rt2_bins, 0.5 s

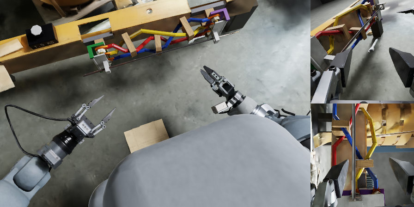R 300 -227 302, 90 44 9, -11 2 99, 60. L 296 109 345, 43 -87 -22, -88 -37 -29, 51. Camera 101 23 1206, 16 -6 -98, -35 -94 0

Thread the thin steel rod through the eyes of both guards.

0 121 115 131 128 128 128 104 128 128 128 128 128 128 128
